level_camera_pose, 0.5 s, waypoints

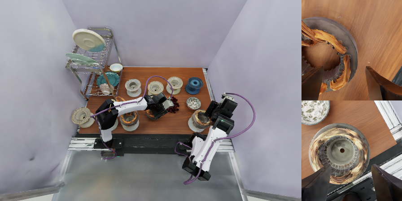R 393 713 317, 35 71 61, 86 0 -50, 56. L 58 866 392, 40 90 18, 37 2 -93, 56. Camera 961, 1 86 50, 100 -1 0
R598678329535571561586500450056 L515716348540590518537502407056

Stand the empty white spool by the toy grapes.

R598678329535571560586500449057 L513716347540590516537501407057
